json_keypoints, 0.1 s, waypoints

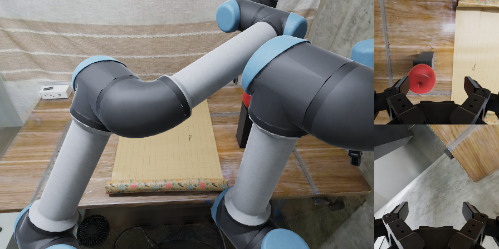R 226 -517 297, -21 -23 -95, 73 -68 1, 85. L 534 -281 346, 0 -1 -100, 0 100 -1, 85. Camera -203 -12 817, 74 -5 -67, -7 -100 0
{"right": {"points": [251.0, -489.8, 411.4, 187.8, -481.6, 297.0, 264.2, -553.4, 297.7]}, "left": {"points": [533.9, -280.2, 465.6, 534.1, -228.5, 345.3, 533.9, -333.4, 345.9]}}

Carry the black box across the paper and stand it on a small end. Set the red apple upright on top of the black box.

{"done": true}
